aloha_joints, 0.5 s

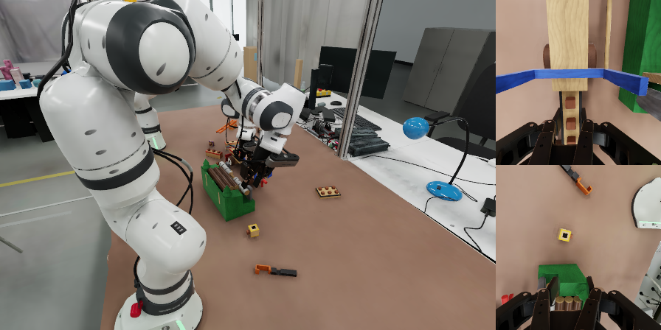R joints 32 -10 -3 -140 15 114 96, 310 -292 201, -36 10 -93, -91 -26 32, 50. L joints -39 35 -11 -102 9 130 26, 418 49 62, -6 5 -100, -99 -16 5, 32. Camera 53 -936 716, 30 79 -53, 93 -36 0
[-0.687, 0.605, -0.201, -1.775, 0.157, 2.276, 0.455, 0.37, 0.551, -0.175, -0.058, -2.442, 0.264, 1.988, 1.681, 0.57]

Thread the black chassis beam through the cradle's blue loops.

[-0.658, 0.558, -0.203, -1.801, 0.153, 2.262, 0.484, 0.00, 0.551, -0.175, -0.058, -2.442, 0.264, 1.988, 1.681, 0.57]
